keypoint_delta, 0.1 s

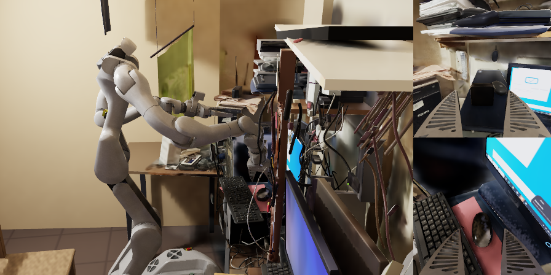R 267 830 1676, 21 86 47, 92 -1 -40, 87. L 108 594 2016, 93 20 31, 31 0 -95, 102. Camera 938, 0 34 94, 100 0 0

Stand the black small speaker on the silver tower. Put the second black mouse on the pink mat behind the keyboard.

R501498500496499503504500498 L499501500502501497499500506
